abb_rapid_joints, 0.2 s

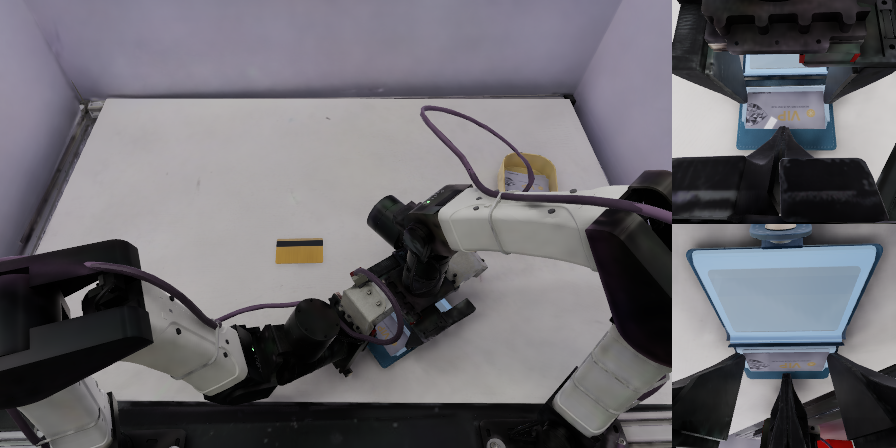R joints 39 96 54 -48 1 99, 193 -105 18, 1 -1 -100, -86 -52 -1, 84. L joints -70 101 29 46 -11 -6, 167 -62 23, 49 -76 -44, -84 -54 0, 0. Camera -123 2 705, 59 -2 -80, -3 -100 0
T_ROB_R: MoveAbsJ [39.3,96.4,54.5,-48.4,1.1,98.8], vmax, fine, tool0;
T_ROB_R: g_MoveTo 84.4;
T_ROB_L: MoveAbsJ [-70.1,100.9,28.5,46.2,-11.4,-6.1], vmax, fine, tool0;
T_ROB_L: g_MoveTo 0.0;

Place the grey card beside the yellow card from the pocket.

T_ROB_R: MoveAbsJ [35.7,94.3,57.0,-54.3,1.7,93.2], vmax, fine, tool0;
T_ROB_R: g_MoveTo 77.3;
T_ROB_L: MoveAbsJ [-70.0,101.7,28.5,44.0,-10.9,-5.8], vmax, fine, tool0;
